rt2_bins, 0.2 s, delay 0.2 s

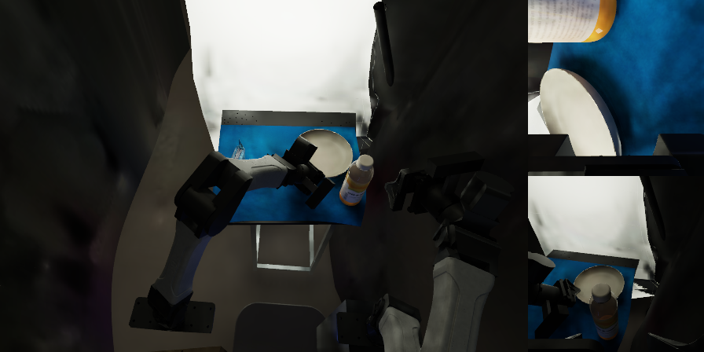R 268 -268 248, 90 25 -36, 26 -97 -1, 74. L 452 -63 31, 44 -46 -77, -54 55 -64, 28. Camera -123 27 852, 55 3 -84, 7 -100 1

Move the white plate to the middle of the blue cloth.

0 128 128 128 128 128 128 1 129 128 129 127 127 128 255
